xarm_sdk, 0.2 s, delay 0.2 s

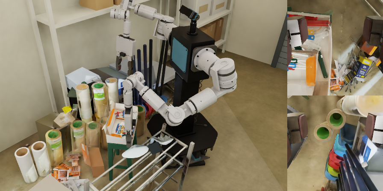R 377 -329 717, 10 0 -99, 52 -85 5, 101. L 507 194 491, -2 -4 -100, 41 91 -4, 101. Camera 882 1464 1756, -29 -77 -56, -94 35 0
right.set_servo_cartesian([377.4, -328.8, 716.5, 176.9, -4.8, 31.9])
right.set_gripper_position(850)
left.set_servo_cartesian([507.2, 193.9, 491.0, -177.6, 0.1, 155.7])
left.set_gripper_position(844)

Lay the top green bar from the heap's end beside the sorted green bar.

right.set_servo_cartesian([377.5, -329.1, 716.4, 176.8, -4.8, 31.9])
right.set_gripper_position(848)
left.set_servo_cartesian([503.5, 191.9, 493.2, -176.4, 0.3, 155.9])
left.set_gripper_position(840)
